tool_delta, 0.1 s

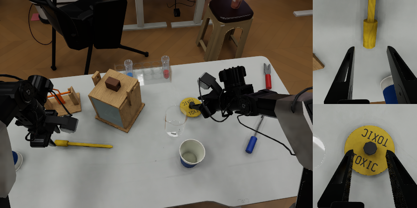R 147 626 417, -54 71 45, 64 0 77, 42. L -329 630 281, 4 100 1, -2 1 -100, 41. Camera 688, 0 84 55, 100 0 0

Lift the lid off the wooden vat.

R500500500500500500501 L507492471510510488501
